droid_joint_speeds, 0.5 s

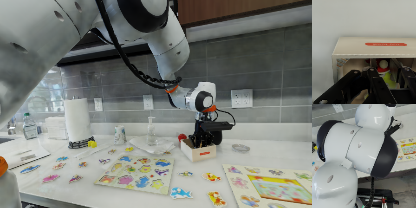R joints -28 41 9 -97 1 136 -65, 632 -212 28, 1 12 -99, -68 73 8, 23. Camera -8 -313 352, 88 46 -11, 46 -89 -7

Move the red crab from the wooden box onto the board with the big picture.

[0.00, 0.00, 0.00, 0.00, 0.00, 0.00, 0.00, 0.72]
